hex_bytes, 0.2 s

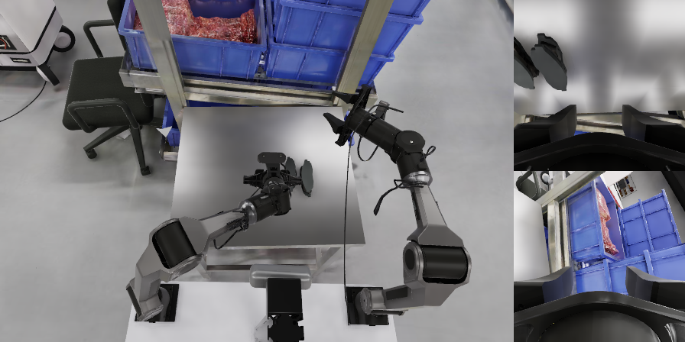R 214 633 531, -63 22 74, 24 -86 45, 56. L 61 831 429, -2 73 69, -100 -2 0, 47. Camera 948, 2 88 47, 100 -2 0

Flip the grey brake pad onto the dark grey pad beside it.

done
